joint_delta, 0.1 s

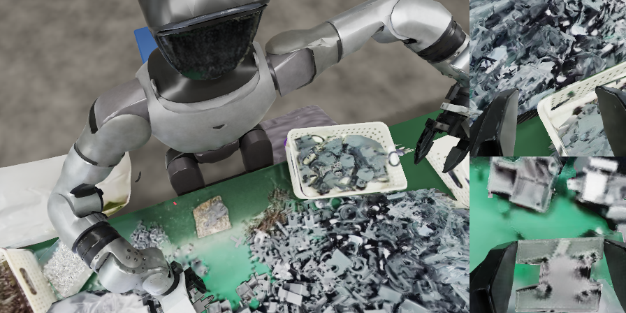R joints -35 -52 27 -5 83 58 -30, 315 -166 40, 52 15 -84, 29 -96 1, 54. L joints 52 97 28 35 -82 -13 -74, 217 368 176, 64 -51 -58, -61 -79 2, 49. Camera 211 -34 668, -26 9 -96, 32 95 0

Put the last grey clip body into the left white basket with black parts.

R492490480484537519481459 L500500500500500500500501
